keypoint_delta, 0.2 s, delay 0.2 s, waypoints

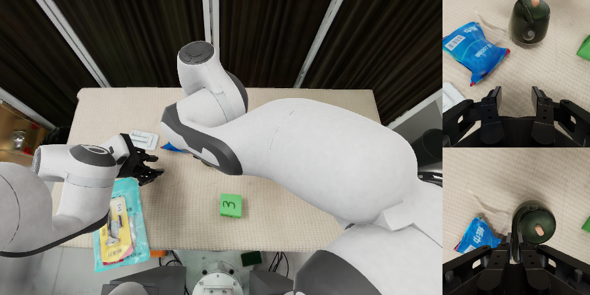R -51 709 347, 0 100 0, 39 0 -92, 6. L -215 771 245, 55 80 23, 49 -8 -87, 42. Camera 873, -1 93 37, 100 1 0

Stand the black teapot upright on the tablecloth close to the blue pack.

R470519509502501492498501504 L531516514515487506517480518
